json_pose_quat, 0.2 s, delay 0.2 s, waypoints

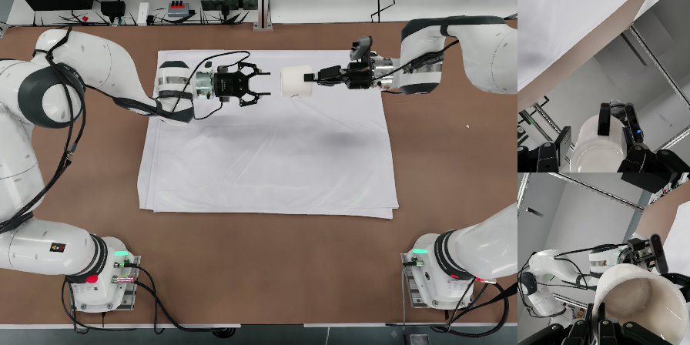R 476 -116 300, 0 100 -6, 38 -5 -92, 8. L 528 -3 207, 2 -100 0, 77 1 64, 58. Camera -98 23 1035, 36 1 -93, -1 -100 -1
{"right": {"position": [0.476, -0.116, 0.300], "rotation": [0.674, -0.712, -0.142, -0.133], "gripper": 0.008}, "left": {"position": [0.528, -0.003, 0.207], "rotation": [0.643, 0.639, 0.304, -0.293], "gripper": 0.058}}

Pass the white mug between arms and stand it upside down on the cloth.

{"right": {"position": [0.473, -0.116, 0.296], "rotation": [0.675, -0.712, -0.141, -0.132], "gripper": 0.000}, "left": {"position": [0.528, -0.002, 0.206], "rotation": [0.642, 0.639, 0.306, -0.295]}}
